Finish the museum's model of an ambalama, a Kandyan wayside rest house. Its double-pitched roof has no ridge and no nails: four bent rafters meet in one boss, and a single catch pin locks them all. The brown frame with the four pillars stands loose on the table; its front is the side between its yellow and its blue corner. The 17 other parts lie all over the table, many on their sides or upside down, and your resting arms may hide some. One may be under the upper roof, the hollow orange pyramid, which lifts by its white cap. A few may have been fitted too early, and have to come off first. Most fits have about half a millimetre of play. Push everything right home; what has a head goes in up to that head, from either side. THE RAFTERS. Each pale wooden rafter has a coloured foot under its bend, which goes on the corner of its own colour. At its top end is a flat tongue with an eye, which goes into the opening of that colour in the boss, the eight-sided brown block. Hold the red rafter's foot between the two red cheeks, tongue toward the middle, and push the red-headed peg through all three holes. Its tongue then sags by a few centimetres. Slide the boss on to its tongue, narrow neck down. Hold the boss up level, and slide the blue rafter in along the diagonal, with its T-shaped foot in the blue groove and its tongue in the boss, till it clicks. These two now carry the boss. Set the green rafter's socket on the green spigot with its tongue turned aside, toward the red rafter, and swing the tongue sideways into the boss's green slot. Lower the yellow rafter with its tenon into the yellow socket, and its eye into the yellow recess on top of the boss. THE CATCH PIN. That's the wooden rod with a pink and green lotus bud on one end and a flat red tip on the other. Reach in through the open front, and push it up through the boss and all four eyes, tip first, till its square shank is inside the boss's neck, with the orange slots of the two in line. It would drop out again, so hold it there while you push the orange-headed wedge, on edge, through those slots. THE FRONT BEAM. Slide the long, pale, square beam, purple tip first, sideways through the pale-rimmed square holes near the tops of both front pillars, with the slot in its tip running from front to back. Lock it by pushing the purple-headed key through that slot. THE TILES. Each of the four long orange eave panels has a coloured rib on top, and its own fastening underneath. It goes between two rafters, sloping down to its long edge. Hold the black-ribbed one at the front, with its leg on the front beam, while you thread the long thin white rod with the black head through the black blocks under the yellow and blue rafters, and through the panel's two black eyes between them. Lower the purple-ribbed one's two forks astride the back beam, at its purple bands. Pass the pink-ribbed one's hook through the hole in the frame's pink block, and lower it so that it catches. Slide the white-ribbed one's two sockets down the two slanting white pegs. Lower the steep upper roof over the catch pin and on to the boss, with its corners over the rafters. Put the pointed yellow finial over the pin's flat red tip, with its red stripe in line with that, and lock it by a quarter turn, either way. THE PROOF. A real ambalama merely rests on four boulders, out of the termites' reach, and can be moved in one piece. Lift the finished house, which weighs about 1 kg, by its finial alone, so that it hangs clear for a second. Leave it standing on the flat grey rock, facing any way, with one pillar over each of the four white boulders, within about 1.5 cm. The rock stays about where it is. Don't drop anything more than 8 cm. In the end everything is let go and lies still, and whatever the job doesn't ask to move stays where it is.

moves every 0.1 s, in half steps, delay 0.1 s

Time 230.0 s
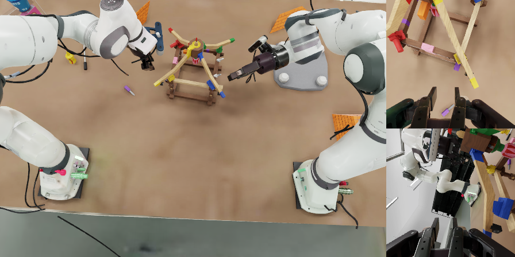C569 R538734389410497456483594528027e621643348 L462746409520598506514503401034e377630326

R459426472533458509500 L435556509500548503500
R457438473532458510500 L433564506500550503500
R458446475532460510500 L433568503501550504500
R461462475532460510500 L432576502499548506500
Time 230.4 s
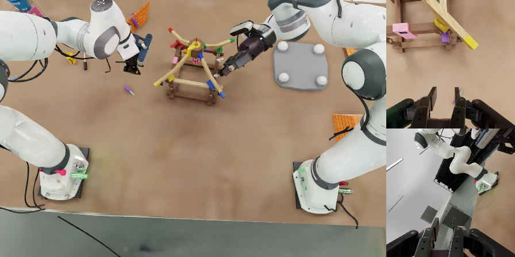C569 R527716382430507429463582544027e617642345 L446760411517599497471502404034e377631332

R460470476533458509500 L432580499501548504500
R458480475532458507500 L441574497501542504500
R458486477530458509500 L449564495500534503500
R459498479532458510500 L468544495500524503500
